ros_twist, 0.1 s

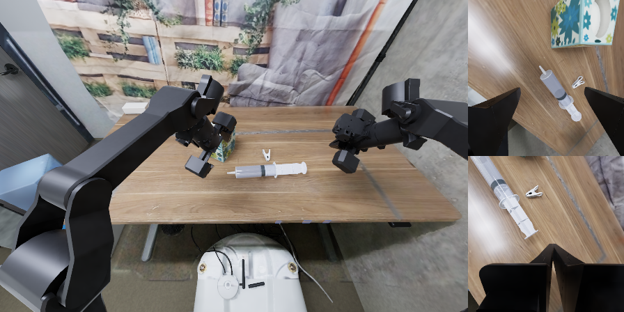R 474 -294 191, 56 25 -79, 77 -51 39, 0. L 448 71 189, 38 -18 -91, 77 -48 42, 86. Camera 95 21 554, 68 1 -73, 0 -100 -1

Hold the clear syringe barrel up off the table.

right_twist: {linear: {x: 0.080, y: -0.017, z: -0.132}, angular: {x: -0.43, y: 0.15, z: 0.88}}
right_gripper: {position: 0.000}
left_twist: {linear: {x: 0.068, y: -0.150, z: -0.144}, angular: {x: -0.75, y: 0.56, z: 0.69}}
left_gripper: {position: 0.086}
